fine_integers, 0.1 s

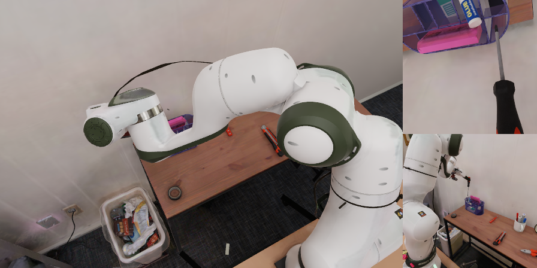R 662 270 289, 62 -40 -67, 42 90 -15, 26. Camera 41 357 1031, 47 -25 -85, -47 -88 0
66235,26956,28904,4327,22996,-3913,2574

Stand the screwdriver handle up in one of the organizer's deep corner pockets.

67006,27103,28836,4186,22809,-3961,0
